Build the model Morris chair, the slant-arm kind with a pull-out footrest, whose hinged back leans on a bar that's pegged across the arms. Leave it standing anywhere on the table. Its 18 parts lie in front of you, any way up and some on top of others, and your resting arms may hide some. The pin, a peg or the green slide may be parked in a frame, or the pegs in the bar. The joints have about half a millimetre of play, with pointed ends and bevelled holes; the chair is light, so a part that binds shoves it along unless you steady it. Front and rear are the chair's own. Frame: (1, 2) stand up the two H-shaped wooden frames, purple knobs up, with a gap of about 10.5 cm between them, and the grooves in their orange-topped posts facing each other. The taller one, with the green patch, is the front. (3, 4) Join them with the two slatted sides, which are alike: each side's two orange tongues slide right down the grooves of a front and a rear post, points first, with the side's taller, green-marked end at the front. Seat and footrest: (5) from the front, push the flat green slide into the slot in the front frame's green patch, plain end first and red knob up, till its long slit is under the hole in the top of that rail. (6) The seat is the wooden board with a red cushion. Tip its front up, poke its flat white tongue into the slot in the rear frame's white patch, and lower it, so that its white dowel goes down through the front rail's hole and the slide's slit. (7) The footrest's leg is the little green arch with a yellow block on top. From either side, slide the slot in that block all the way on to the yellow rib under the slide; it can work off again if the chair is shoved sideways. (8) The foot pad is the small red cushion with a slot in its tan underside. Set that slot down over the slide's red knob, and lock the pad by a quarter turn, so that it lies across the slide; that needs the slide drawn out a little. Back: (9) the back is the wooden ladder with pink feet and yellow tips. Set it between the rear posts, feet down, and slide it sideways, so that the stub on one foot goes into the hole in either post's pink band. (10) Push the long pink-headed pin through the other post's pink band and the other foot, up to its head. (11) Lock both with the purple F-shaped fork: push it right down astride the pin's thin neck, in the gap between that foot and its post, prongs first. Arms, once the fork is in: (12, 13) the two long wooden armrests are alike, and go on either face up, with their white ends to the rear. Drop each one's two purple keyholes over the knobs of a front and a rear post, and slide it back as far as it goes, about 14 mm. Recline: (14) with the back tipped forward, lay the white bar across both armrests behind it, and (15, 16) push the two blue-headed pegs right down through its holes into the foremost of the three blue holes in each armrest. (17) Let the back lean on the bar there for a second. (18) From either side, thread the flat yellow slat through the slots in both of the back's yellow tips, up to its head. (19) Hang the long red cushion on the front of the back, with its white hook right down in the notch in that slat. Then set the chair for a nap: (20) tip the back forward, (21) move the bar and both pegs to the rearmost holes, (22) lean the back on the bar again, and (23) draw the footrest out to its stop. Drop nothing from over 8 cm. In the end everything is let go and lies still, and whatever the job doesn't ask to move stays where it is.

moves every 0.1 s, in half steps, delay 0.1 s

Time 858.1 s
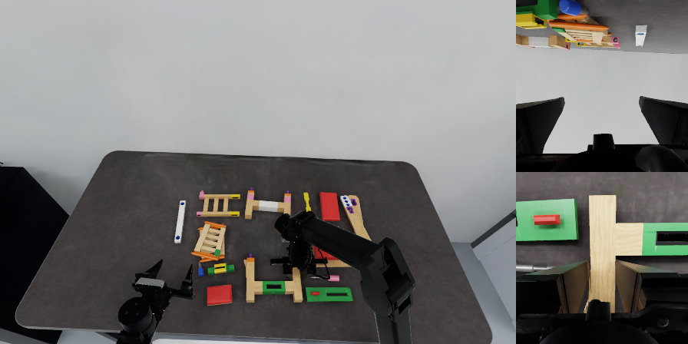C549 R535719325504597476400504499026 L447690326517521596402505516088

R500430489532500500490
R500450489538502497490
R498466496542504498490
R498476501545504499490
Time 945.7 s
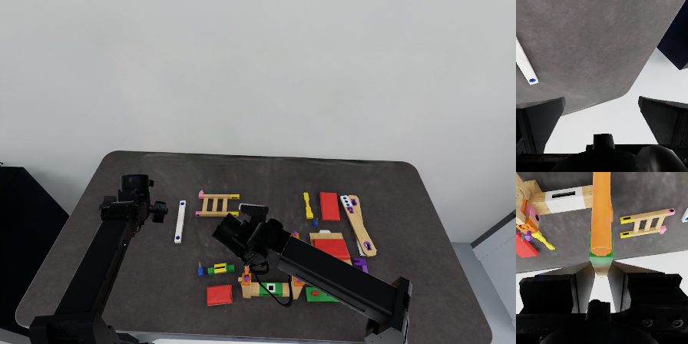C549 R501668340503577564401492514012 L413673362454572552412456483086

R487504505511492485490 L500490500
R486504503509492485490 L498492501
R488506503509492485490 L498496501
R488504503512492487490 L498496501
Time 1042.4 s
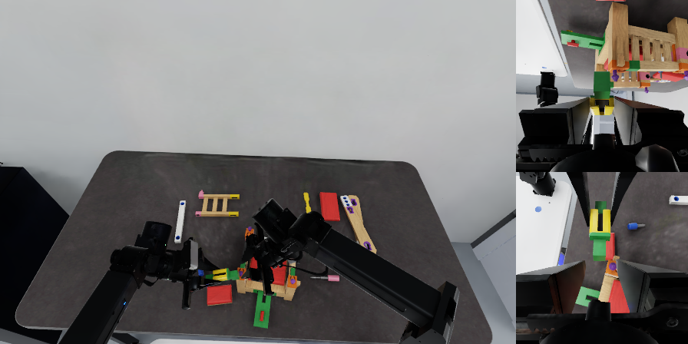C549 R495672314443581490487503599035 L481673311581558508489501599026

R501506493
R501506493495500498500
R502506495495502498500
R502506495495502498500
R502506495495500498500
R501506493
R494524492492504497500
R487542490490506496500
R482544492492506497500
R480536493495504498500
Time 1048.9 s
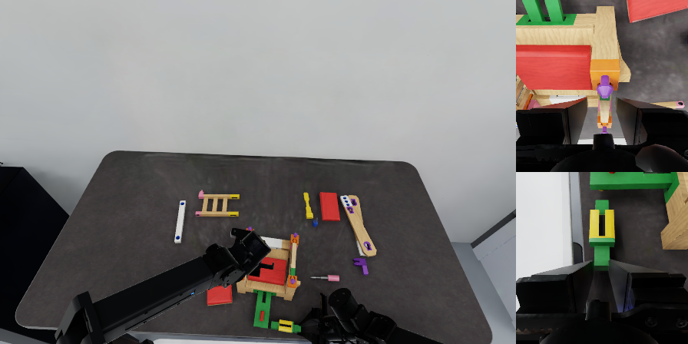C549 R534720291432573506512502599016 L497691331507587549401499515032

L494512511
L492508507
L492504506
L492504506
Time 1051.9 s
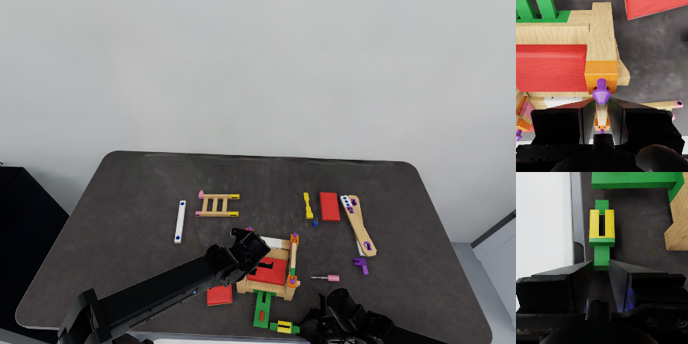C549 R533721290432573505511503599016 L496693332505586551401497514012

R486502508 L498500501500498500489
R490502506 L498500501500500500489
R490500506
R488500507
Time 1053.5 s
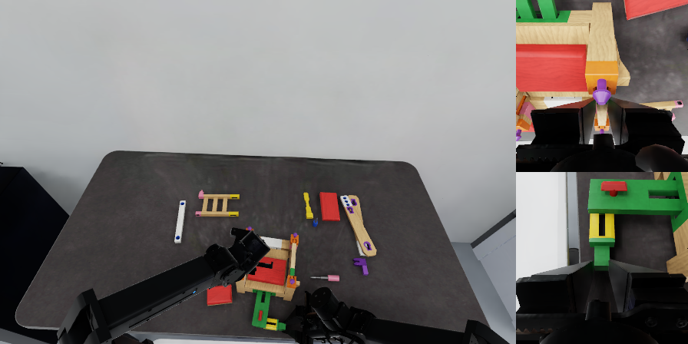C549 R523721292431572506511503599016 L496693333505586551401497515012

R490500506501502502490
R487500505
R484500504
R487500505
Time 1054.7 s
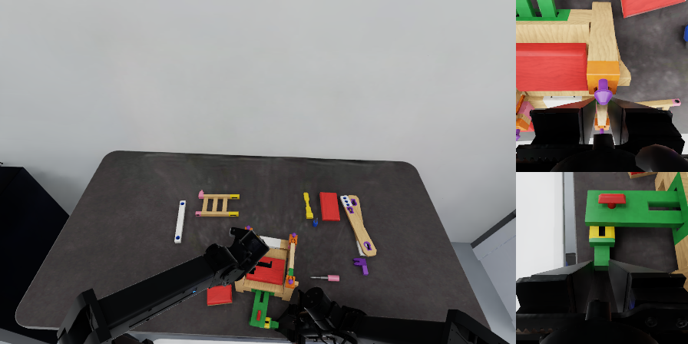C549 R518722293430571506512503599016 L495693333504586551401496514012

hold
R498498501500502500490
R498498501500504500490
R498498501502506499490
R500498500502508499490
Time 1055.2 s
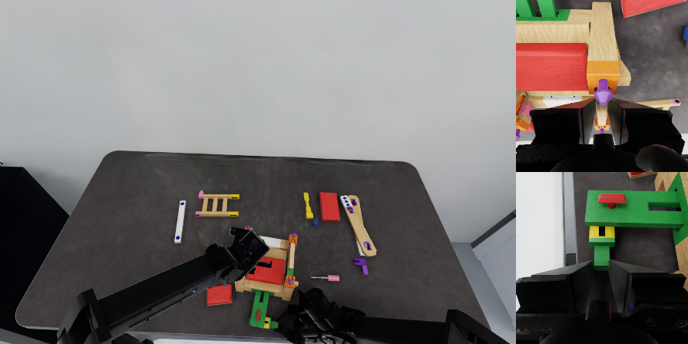C549 R518722293430571507513503599016 L495693333504586551401496514012

R500496500499506498490
hold
R498498501500498500490
R494500502
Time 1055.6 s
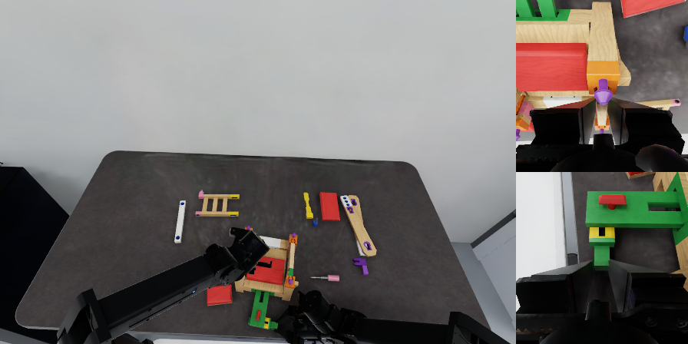C549 R518721293431572509516503599016 L495693333504586551401496514012

R494504500
R496504500501500502490
R497502497
R498498496499502498490
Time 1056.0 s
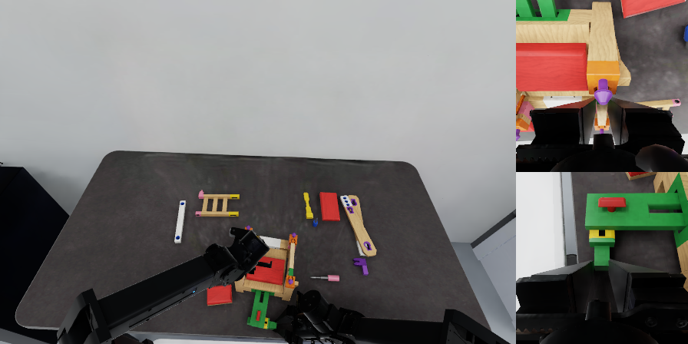C549 R517722293430571508515503599016 L495693333504586551401496514012

R499496498499500498490
R499494498500496500490
R496498502
R493500503
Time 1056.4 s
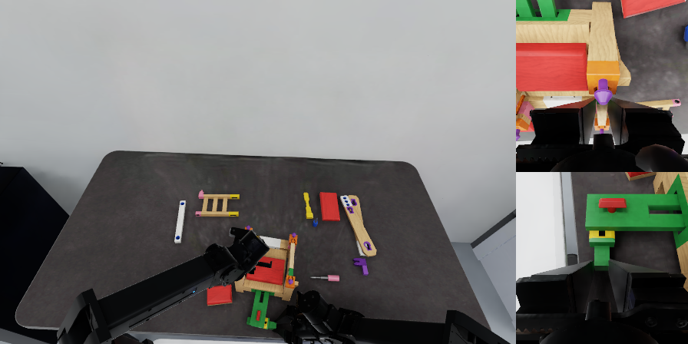C549 R517721293431572509516503599016 L495693333504586551401496514012

R494502502501498502490
R496504500503502501490
hold
R499498503502502499490
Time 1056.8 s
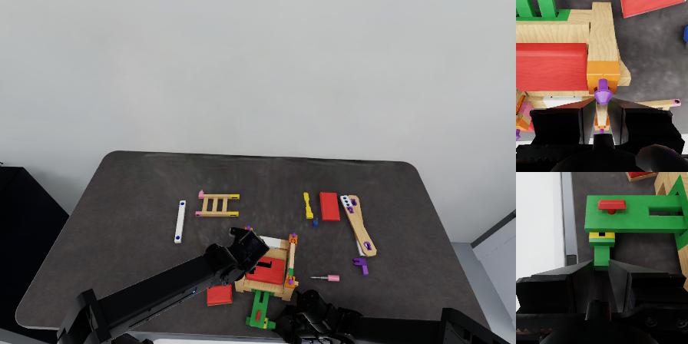C549 R516722293431571508515503599016 L495693333504586551401496514012

R495498504
R490498506
R492498506
R493498503
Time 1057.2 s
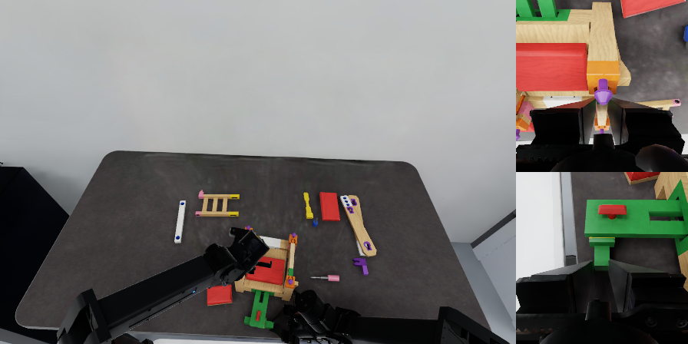C549 R515721293431572509515503599016 L495693333504586551401496514012

R491500504501502502490
R487500505
R483498507
R483496507
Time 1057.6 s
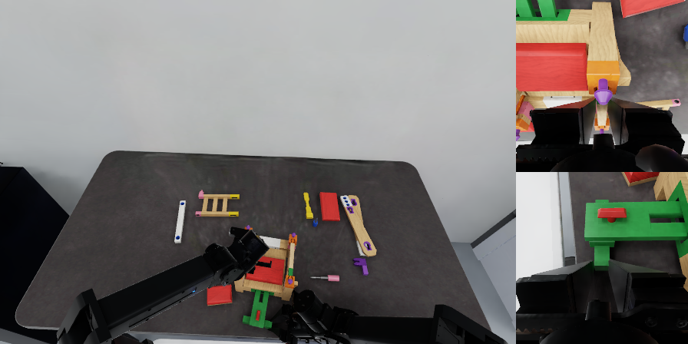C549 R514722294431571509517504598016 L495693333504586551401496514012

R500500500500500500490
R500500500
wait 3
R499500498500500500518 L503500501500500500518
R499500498500500500518 L502500499500500500518
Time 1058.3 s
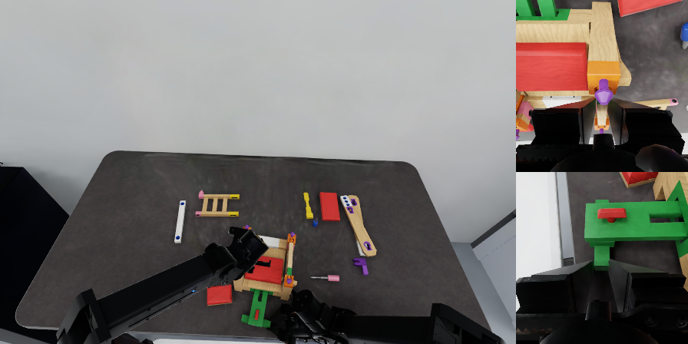C549 R513722294431571509518504598017 L494693334503586551401495513013

R500500500500500500514 L502500499500500500514
L495498504
L493498505
L493498505
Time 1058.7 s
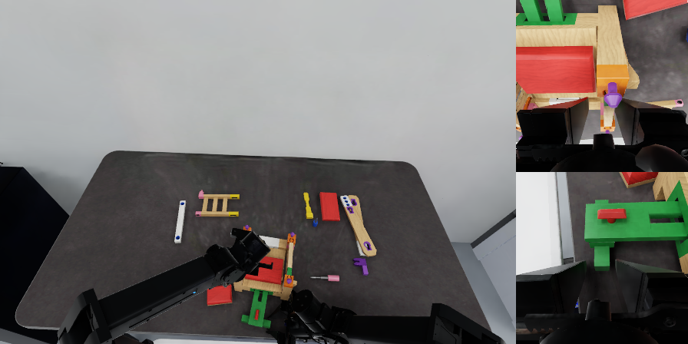C549 R513722294431571509518504598032 L496693332505586551401497515028

L493498505
R517482493500498500500 L493480499
R536464487500496500500 L490464491500496500500
R531478487 L488454487
R519504492498498494500 L488456487
R530490509506498493500 L487474490496488500500
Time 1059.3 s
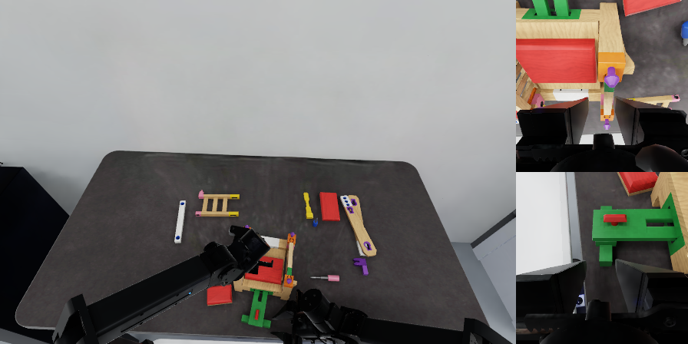C549 R516716292429570508515504599032 L496687331506586551401498515028

R545466525516498491500 L482490494494480496500
R554458532521498489500 L481498497491476493500
R539480516513498490500 L487500499494484496500
R541484520514498488500 L487500499494482496500
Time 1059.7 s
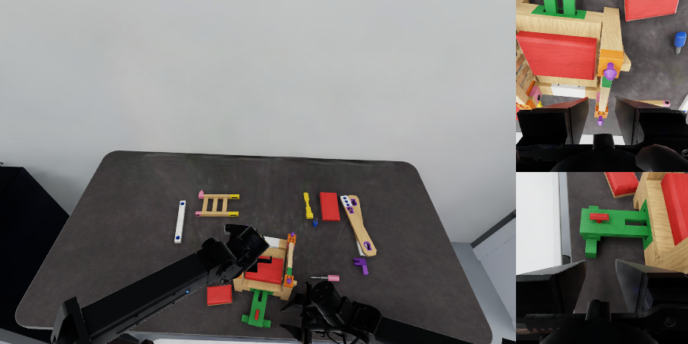C549 R522709297431571514515495599032 L494684330505588548400502505028

R550472532521498487500 L484502498493478494500
R555462540526496485500 L481500497493474492500
R556466537525494483500 L483500496491474493500
R557468539525494481500 L482500494491474493500
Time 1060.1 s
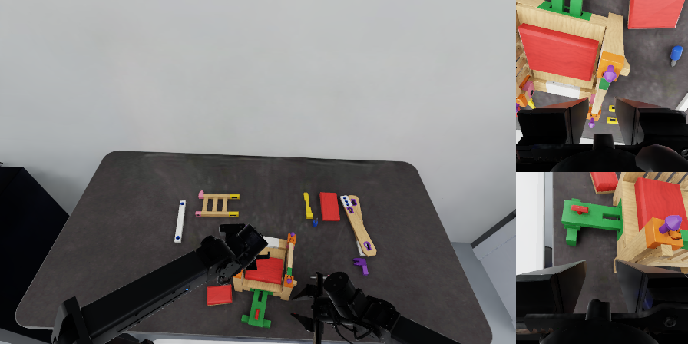C549 R530702303435572522513482598032 L493684329504590544401507493028

R557468539525494481500 L482502494491472493500
R555470540522492480500 L481502495491472493500
R556470542521492478500 L481500495491472493500
R556470542521492478500 L481500495491472495500
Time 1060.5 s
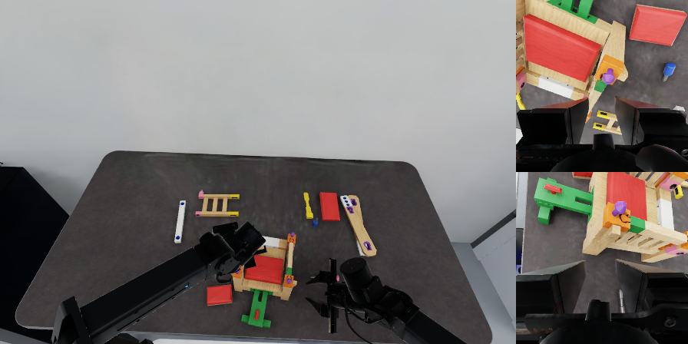C549 R540695312441575531508466594032 L491685328503592539404513477028

R555472545521492478500 L482500492491472495500
R554472547520492479500 L480502493491472495500
R552472548520490479500 L480502493491472495500
R550474549519490477500 L480500493491472495500
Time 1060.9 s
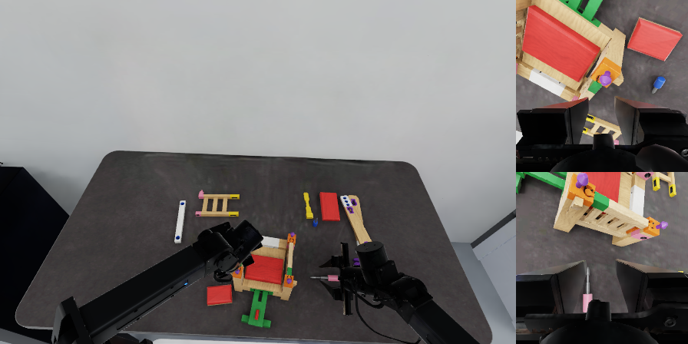C549 R550688321448576539500454589032 L489685327502594534409516461028

R549476551517490478500 L482500492491472495500
R550476553517492478500 L480502493492472497500
R550476553516492476500 L480504493492472497500
R551478555515492474500 L479504491492472497500
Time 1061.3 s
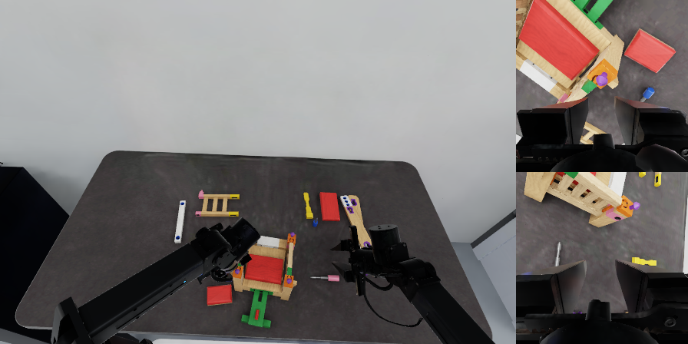C549 R559683332455577545490446583032 L486685326501596529418518446028

R551480555514492475500 L481504490490472497500
R551482557514492475500 L480506489490472497500
R552484559513492473500 L479506491490470497500
R552484559513494473500 L479508491490470497500
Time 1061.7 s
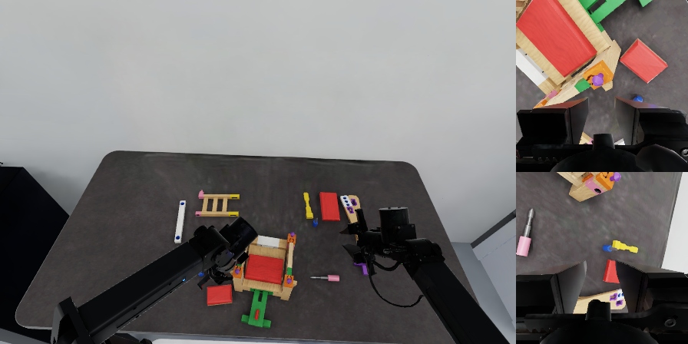C549 R567678343463578550479441578032 L485686324501597524429517432028

R551490561510494472500 L478510489491472499519
R550498564510494472500 L479512487491472499519
R549502562508494473500 L477514486491472499510
R533500538508496482500 L474518485489466500524
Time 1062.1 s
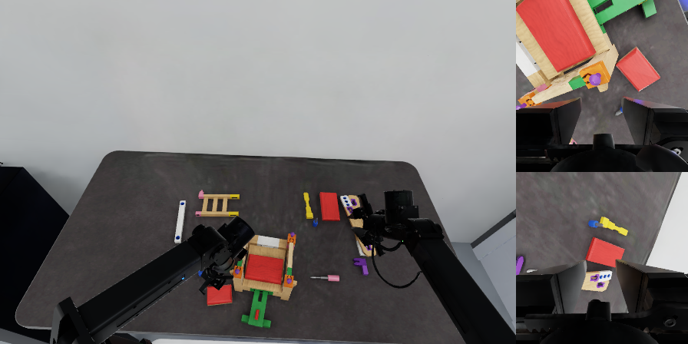C549 R575677355472580553467440573032 L483687323502598519442517420046

R518498517504498490500 L473522483487460499523
R508500503502500495500 L475528480485458500512
R508500503 L475532480485458500500
R509502501 L475538480487458501500
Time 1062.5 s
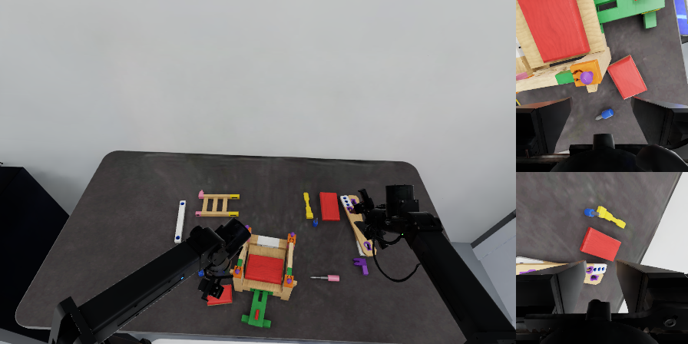C549 R577676358474580554463440571032 L480691320501599512463512408068

R507500501 L475542482487458501500
R507500501 L477548481487458501500
R508500503 L478552483487458501500
R508500503 L482536488490472502500
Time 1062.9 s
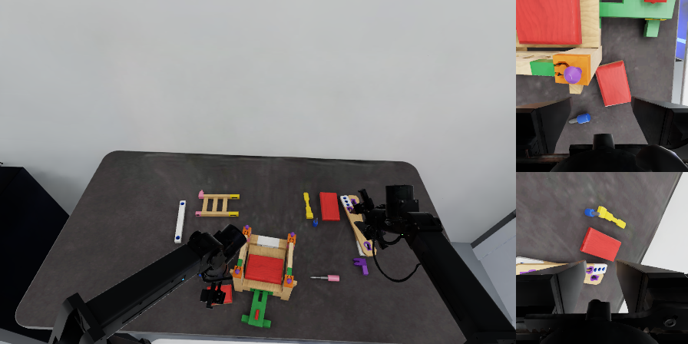C549 R577676358474580554463440571032 L477699316501600504487505401068

R507500501 L485532491494480502500
R507500501 L485534491495484504500
R508500503 L485534489495486504500
R508500503 L486528493495488504500
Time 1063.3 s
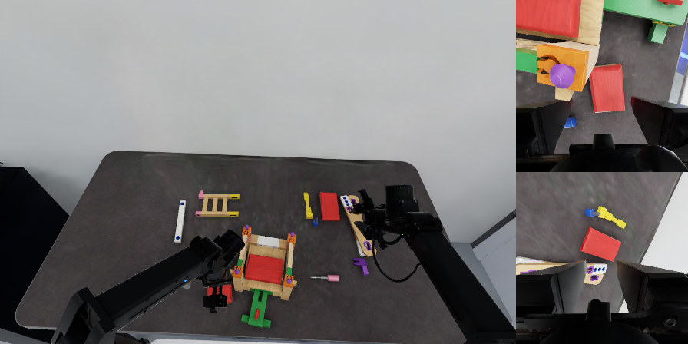C549 R577676358474580554463440571032 L476706315502600501500501400068

R507500501 L486524493495490504500
R507500501 L484520493495490504500
R508500503 L484518492495492504500
R508500503 L485518491495492504500
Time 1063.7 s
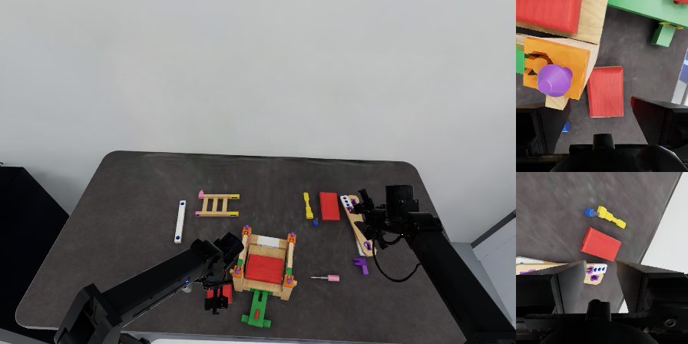C549 R577676358474580554463440571032 L476710314502600500505500400068

R507500501 L485520491496492506500
R507500501 L486516493496494506500
R508500503 L487510495498496505500
R508500503 L487506495
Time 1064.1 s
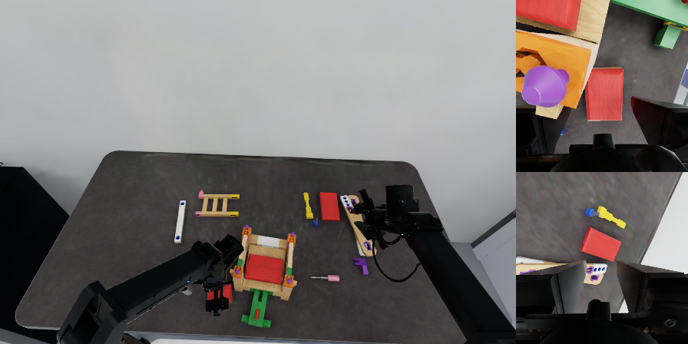C549 R577676358474580554463440571032 L476712314502600499508499400068

R507500501 L486504493498498505500
R508500503 L486502493498498505500
R508500503 L486502493498498505500
R507500501 L486504493496498506500
R508500503 L486504493496498506500
R508500503 L485504491496500506500
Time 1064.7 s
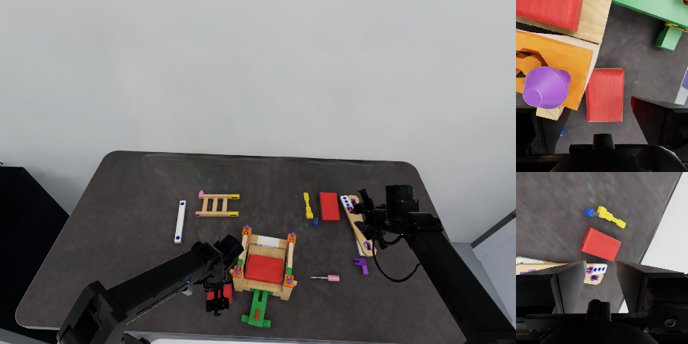C549 R577676358474580554463440571032 L476712314503600499509499400068

R507500501 L486502493
R507500501 L486502493
R508500503 L486502493498498505500
R508500503 L486502493498498505500
R507500501 L486502493
R507500501 L486502493498500505500
R508500503 L486502493498500505500
R508500503 L487502495
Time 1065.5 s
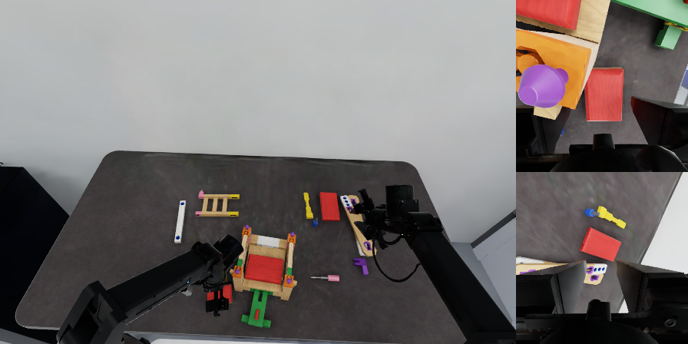C549 R577676358474580554463440571032 L476712314503600499509499400068

R507500501 L487502495
R507500501 L487502495
R508500503 L488502496
R508500503 L488502496
R507500501 L492502497
R507500501 L492502497
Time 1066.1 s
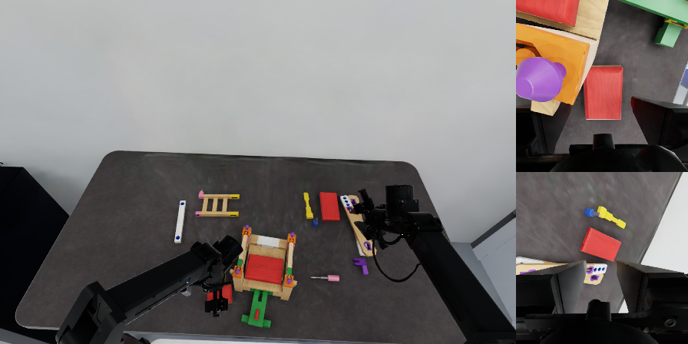C549 R577676358474580554463440571032 L475713313502600499509498400068

R508500503 L492502497
R508500503 L492502497
R508500503 L493502499
R508500503 L489516500499498507500
R507500501 L487530501499498509500
R507500501 L490534502
R505500502 L495530504
R504500500 L498516505
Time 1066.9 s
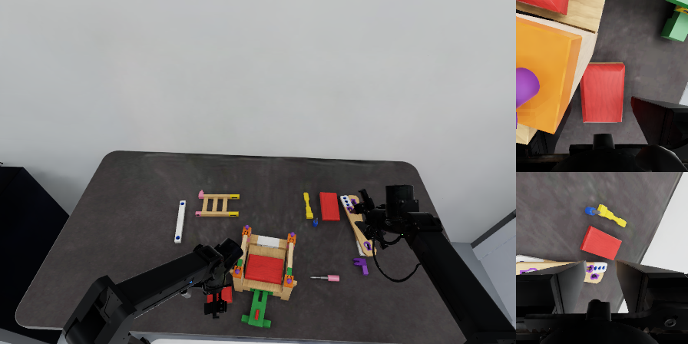C549 R577677358475580554463440571032 L474717313498600498510498400068

L497506503
L498502501502500499460
L498502501500500500460
L498500501501500502460
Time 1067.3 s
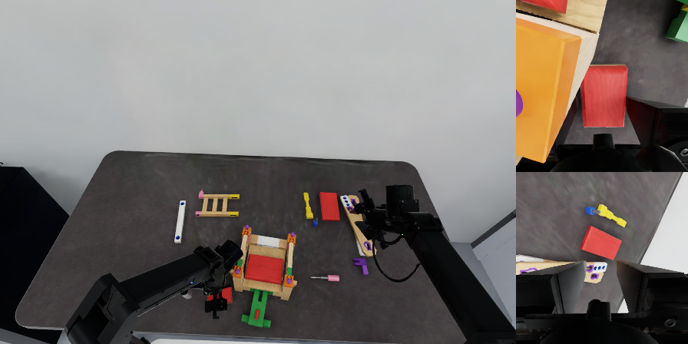C549 R577677359475580555463440571032 L474719313499600498510499401053

L498500501501500502460
L498500501501500502460
L498500501501500502460
L496474495500504500490
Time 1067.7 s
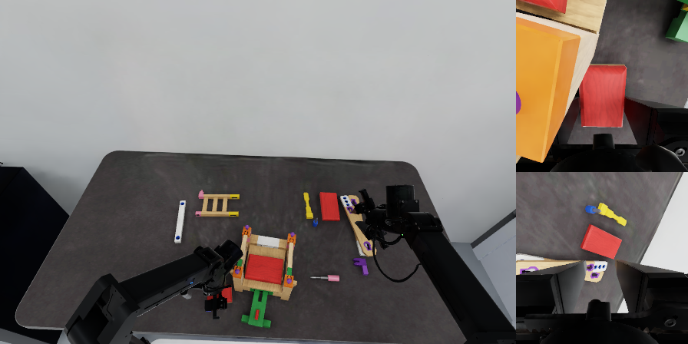C549 R578677359476580555462440571032 L474719313499600498510499400050

L494446490499508498490
L481440469497522499490
L469452450498536501490
L461466441496544502490
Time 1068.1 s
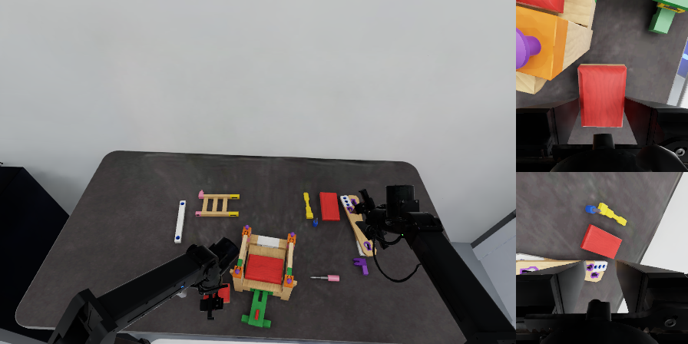C549 R578677359476580555462440571032 L472710311500600500502500400050

L461474442497546503490
L467478446497546503490
L471480449497546503490
L475482454499546503490
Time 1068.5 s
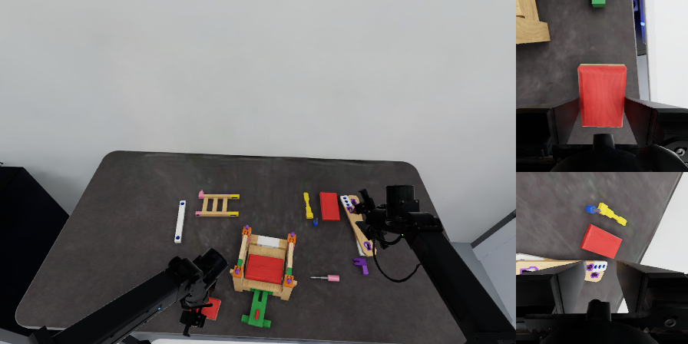C549 R578677359476580555462440571032 L466705301500600500475500403050

L477484455499546503490
L484484461499546503490
L490486465499546503490
L498488473501546502490
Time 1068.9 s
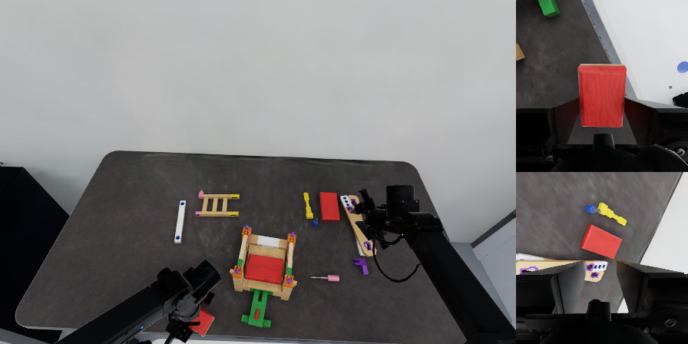C549 R578677359476580555462440571032 L463701294499600500449499414050

L503490475501546502490
L512490482501546502490
L519490488501544502490
L529490497503544501490
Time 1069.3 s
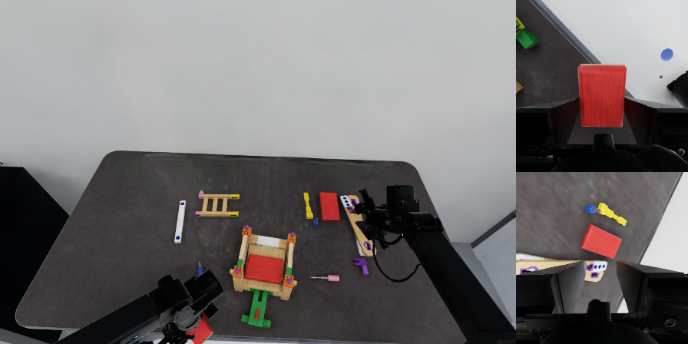C549 R578677359476580555462440571032 L465700289498600499426498432050

L535492501503544501490
L544492508504544498490
L553494513504546498490
L561496518504546498490
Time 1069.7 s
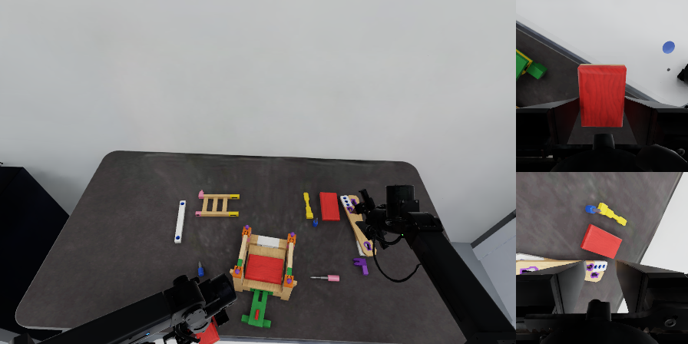C549 R578677359476580555462440571032 L472699289497600500411497455050

L567498520504546498490
L571500525503544497490
L576500527503544497490
L551498518503530497490
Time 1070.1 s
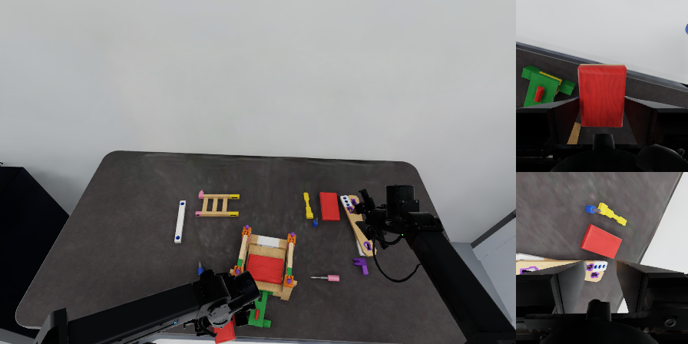C549 R578677359476580555462440571032 L485700292496600500402496482050

L548500517503528497490
L551502520504528498490
L554504521504528498490
L545504520504524498490
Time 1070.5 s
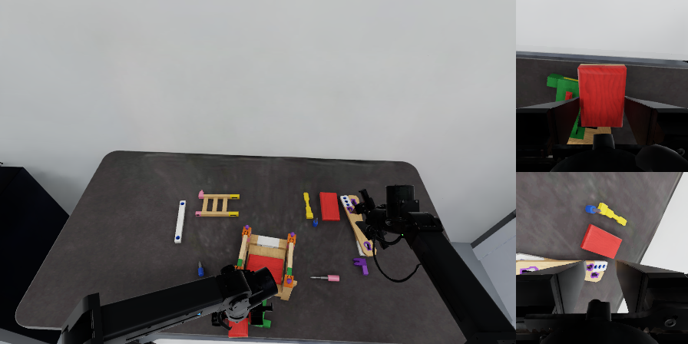C549 R578677359476580555462440571032 L494701295497600501400497500050

L537506517504520498490
L531506513504516498490
L526504511503514497490
L522502511503512497490
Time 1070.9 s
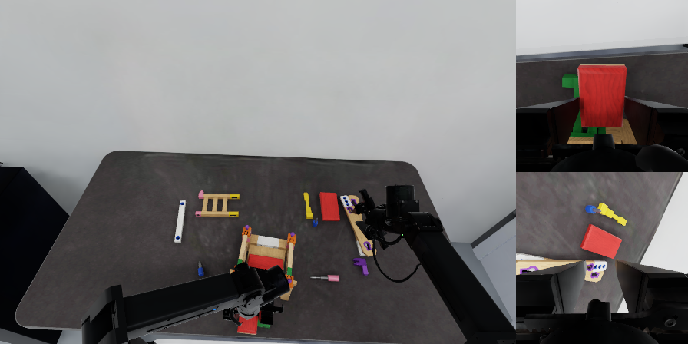C549 R578677359476580555462440571032 L500703297497600502401496511050

L522500511501510497490
L522500511502508499490
L521502509502508499490
L518502508501508497490
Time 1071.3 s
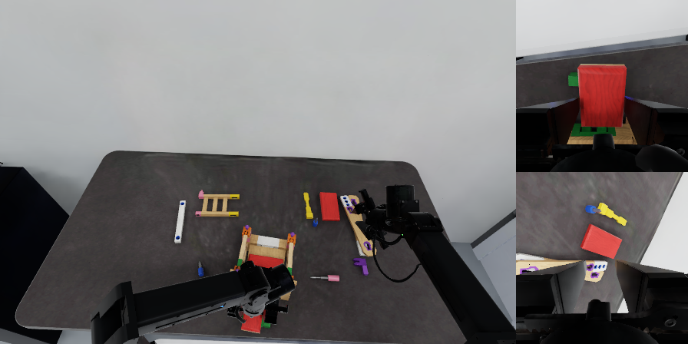C549 R578677359476580555462440571032 L503704298497600502401496516050

L514500507503506497490
L511498506
L509498505
L506496504
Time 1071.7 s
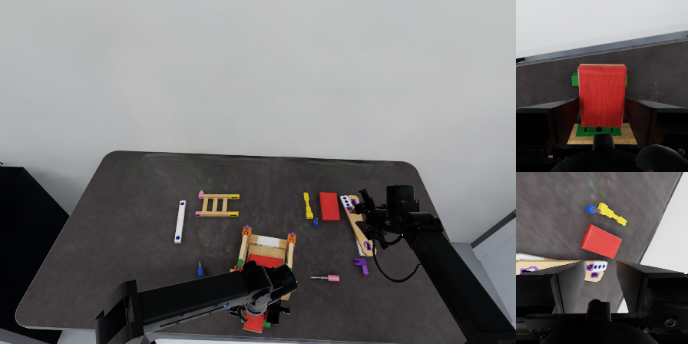C549 R578677359476580555462440571032 L505704298497600503402497519050

L506496504
L506498504
L507496506
L506496504
L506496504
L506498504
L506498504
L504498505
L504498505
L506498504
L504498505
L504498505
L504498505
L504496505
L504498505
L504498505
L504498505
L504498505
L504498505
L503498503
L503498503
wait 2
L503504503497500499490
L507508506
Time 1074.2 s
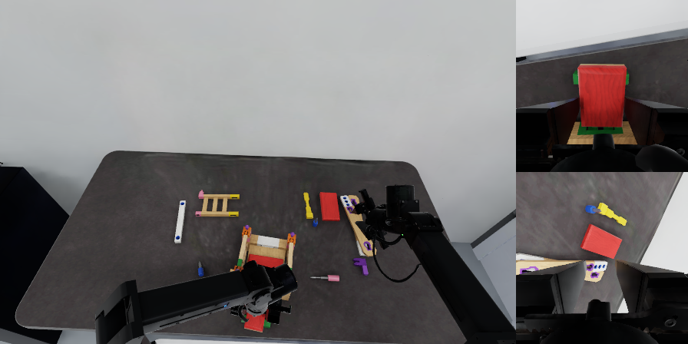C549 R578677359476580555462440571032 L505704299498600503402497519050

L508508503495500498490
L506510500
L503512497
L501512497
